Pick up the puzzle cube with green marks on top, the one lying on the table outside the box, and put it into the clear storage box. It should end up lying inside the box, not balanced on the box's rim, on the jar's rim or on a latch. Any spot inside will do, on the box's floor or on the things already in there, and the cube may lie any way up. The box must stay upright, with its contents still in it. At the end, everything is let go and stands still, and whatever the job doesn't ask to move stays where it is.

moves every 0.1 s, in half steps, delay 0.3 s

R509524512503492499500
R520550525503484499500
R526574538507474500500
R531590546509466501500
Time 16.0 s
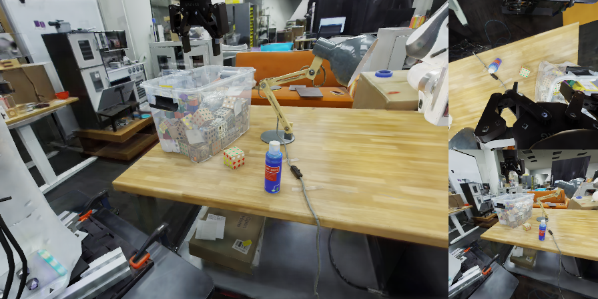C530 R487520397502599513417494555087e402435306

R530590548509464501500
R530588548511460502500
R529586549512456500500
R525568540512462500500
R529566542512460500500
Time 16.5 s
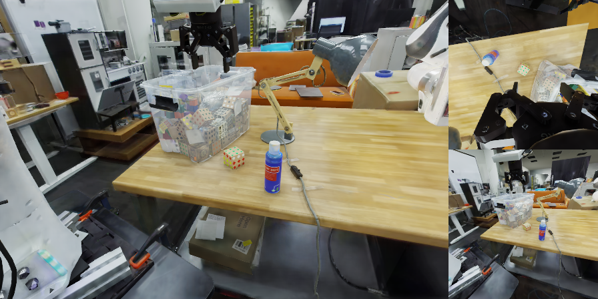C530 R492534403500599517408493539087e408435314

R531566546513456498500
R528550539510464499500
R531558541511460497500
R534566545511456497500
R529550538511464497500
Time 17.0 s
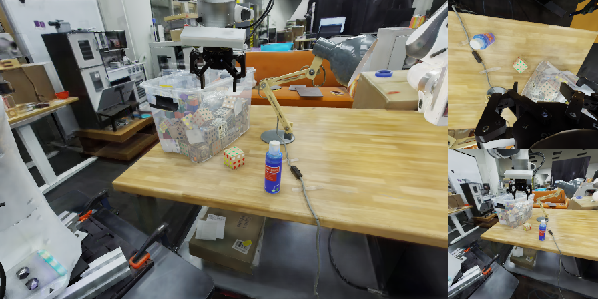C530 R496548410494597522401491513087e417436326

R531560539511462497500
R531568541511458497500
R527554534511466497500
R529564533511462497500
R529572533511460497500
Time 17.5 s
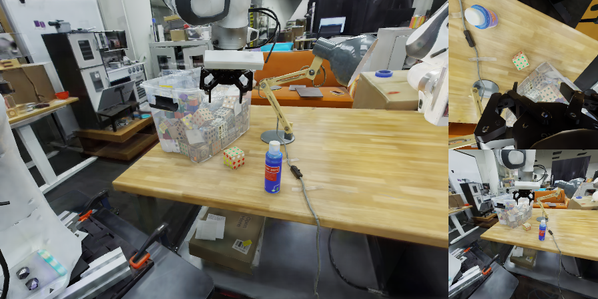C530 R499558415489596526401491490087e423439336

R527560529511464497500
R523570527511464497500
R520578530511462497500
R516574528512464500500
R514580527510466499500
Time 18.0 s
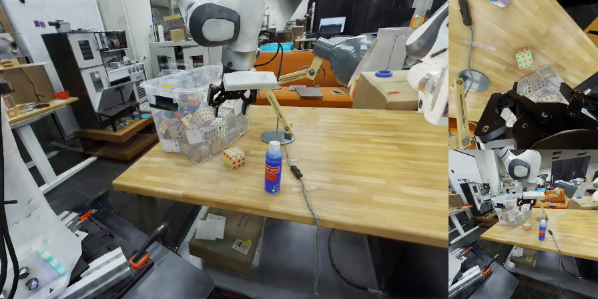C530 R502572420484595527406493466087e430445348

R514576524510470499500
R510570522510474499500
R511560520510478499500
R511538518508486498500
R510530515508490498500
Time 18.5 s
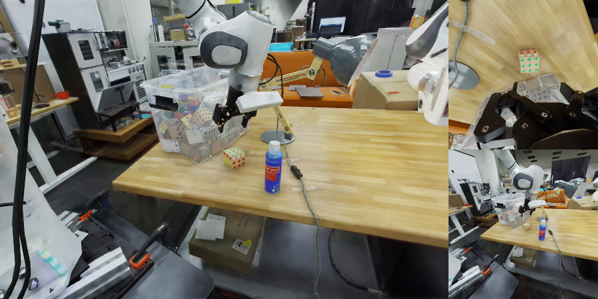C530 R503586423478594527414495449087e437451355

R508524514507494500500
R506522513507496500500
R506522510505496499500
R506522510505498499500
R506520510505498499500
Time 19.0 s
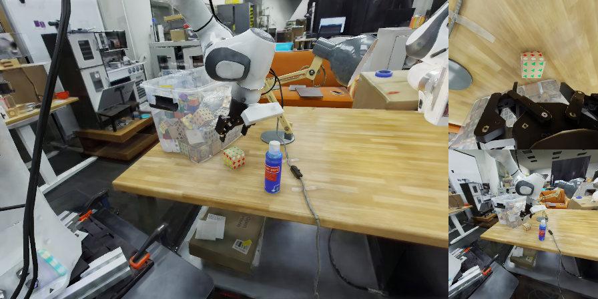C530 R503592424476593527417495444087e440455359

R506520510505498499500
R507516508505498499500
R507510508505498499500
R507506508505498499500
R507502508505498499500
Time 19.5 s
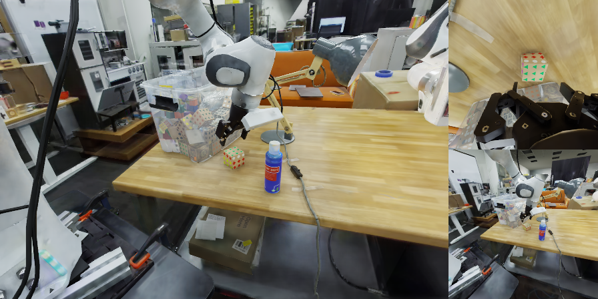C530 R503596424476593527418495443087e442457361

R507500508505500499500
R506500506505500499500
R506500506505500499500
R504500505
hold
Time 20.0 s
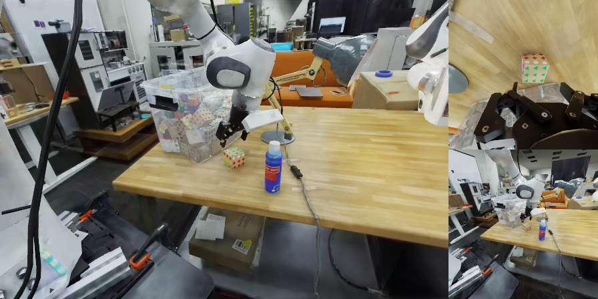C530 R503596425476593527418496443087e442458361

hold
hold
hold
hold
hold
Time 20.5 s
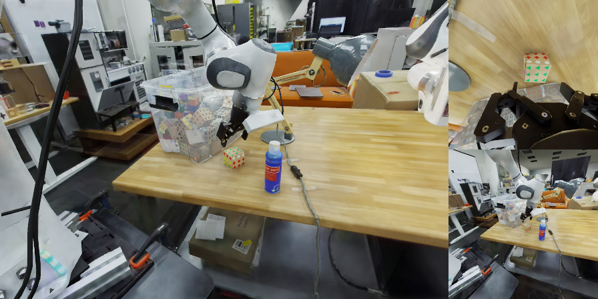C530 R504596426477593529418497443087e443458361

hold
R497526501
R495550501
R494568503
R494576503
R497562505
R500548504
R501528505
